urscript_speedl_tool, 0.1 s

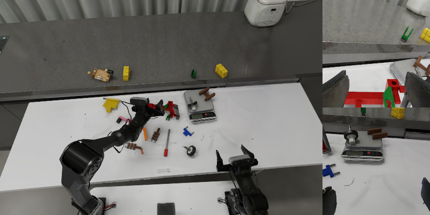R 277 806 288, -12 33 93, 98 -8 15, 99. L -44 776 520, 41 27 87, 90 -27 -34, 65. Camera 933, -1 85 53, 100 2 0

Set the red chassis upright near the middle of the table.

speedl(in_tool([0.000, 0.000, 0.000, 0.00, 0.00, 0.00]), a=5) # right
rq_move(0) # right
speedl(in_tool([-0.123, -0.040, 0.005, 0.11, -0.29, 0.05]), a=5) # left
rq_move(167) # left
